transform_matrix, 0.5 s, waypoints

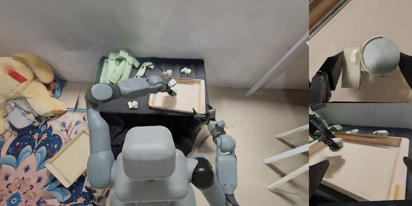R 418 -328 539, 93 26 -26, 26 -96 -2, 101. L 588 -175 462, 33 -48 -81, -83 -56 0, 69. Camera -84 -11 1525, 48 -2 -88, -4 -100 0
right matrix: 0.259 0.264 0.929 0.418 0.055 -0.964 0.259 -0.328 0.964 -0.016 -0.264 0.539; gripper: 0.101
left matrix: 0.461 -0.826 0.326 0.588 -0.670 -0.564 -0.482 -0.175 0.582 0.003 -0.813 0.462; gripper: 0.069

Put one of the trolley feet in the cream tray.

left matrix: 0.458 -0.825 0.330 0.590 -0.667 -0.565 -0.486 -0.188 0.588 0.003 -0.809 0.434; gripper: 0.052
